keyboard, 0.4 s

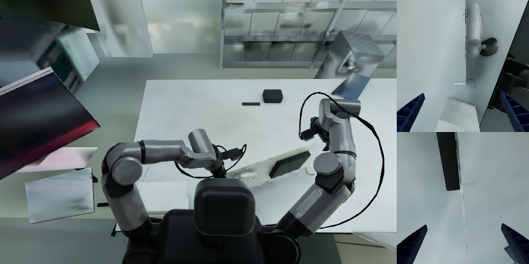R 563 898 562, 18 98 12, -28 -6 96, 102. L 86 900 403, 32 94 12, 36 0 -93, 102. Camera 1306, -2 83 56, 100 2 0

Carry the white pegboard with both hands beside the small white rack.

R> f1 w2 k1 q1 l1 L> d8 f1 w1 e1
